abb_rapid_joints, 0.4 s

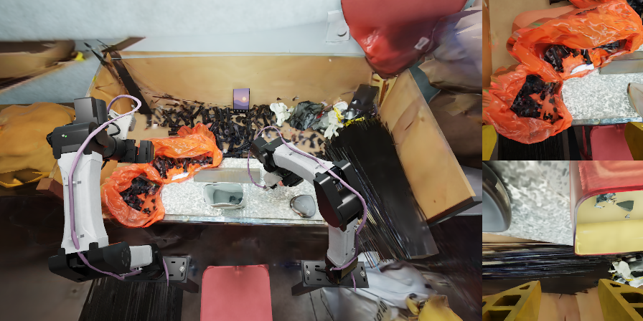R joints 35 113 82 -68 36 -75, 329 -180 100, 26 -55 -80, 92 40 2, 42. L joints 12 77 97 -84 6 12, 271 335 315, 45 -2 -89, -2 -100 1, 94. Camera -126 -3 936, 52 2 -85, 3 -100 -1
T_ROB_R: MoveAbsJ [35.5,112.7,82.5,-67.8,36.4,-75.1], vmax, fine, tool0;
T_ROB_R: g_MoveTo 42.3;
T_ROB_L: MoveAbsJ [11.7,76.6,96.8,-84.0,6.1,11.6], vmax, fine, tool0;
T_ROB_L: g_MoveTo 94.4;

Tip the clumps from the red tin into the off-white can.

T_ROB_R: MoveAbsJ [36.3,115.6,83.5,-68.1,39.1,-75.0], vmax, fine, tool0;
T_ROB_R: g_MoveTo 42.1;
